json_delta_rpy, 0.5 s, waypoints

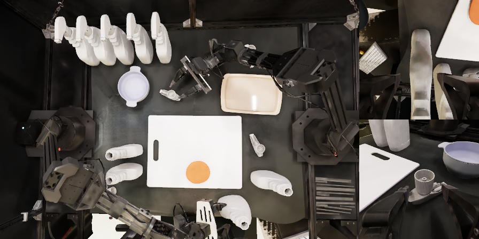R 162 52 50, -60 79 -16, 79 61 2, 47. L -259 -116 120, 7 -54 -84, 99 15 -1, 57. Camera 2 -16 856, 7 7 -100, 1 -100 -7

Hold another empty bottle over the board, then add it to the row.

{"right": {"position": {"x": -9.0, "y": 11.3, "z": -5.1}, "rotation": {"roll": -0.6, "pitch": 0.6, "yaw": 0.0}, "grip": 0.84}, "left": {"position": {"x": 5.9, "y": -10.4, "z": -26.7}, "rotation": {"roll": 0.7, "pitch": -0.6, "yaw": 0.3}, "grip": 1.00}}
